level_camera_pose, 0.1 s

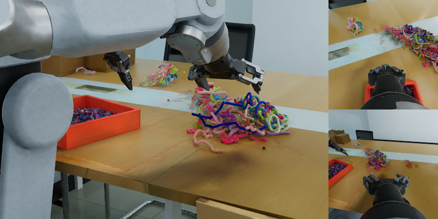R 139 243 1007, 34 61 72, 91 -3 -41, 102. L -102 338 1457, 33 90 29, 64 1 -77, 6. Camera 416, 0 27 96, 100 1 0
R535561502534561572591497459102 L475585614533590529564501423006

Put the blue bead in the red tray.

L464580601533591527562500422000
